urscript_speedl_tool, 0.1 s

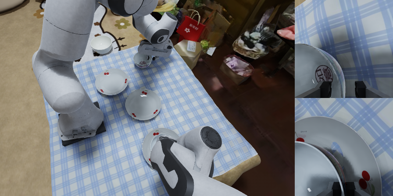R 121 725 154, -22 97 7, 92 23 -31, 5. L 24 730 717, -34 94 -7, 92 34 19, 30. Camera 774, 0 86 51, 100 0 0

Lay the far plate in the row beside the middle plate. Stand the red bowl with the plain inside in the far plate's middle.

speedl(in_tool([-0.003, -0.003, -0.004, 0.00, 0.00, 0.00]), a=5) # right
rq_move(255) # right
speedl(in_tool([0.000, 0.000, 0.000, 0.00, 0.00, 0.00]), a=5) # left
rq_move(156) # left
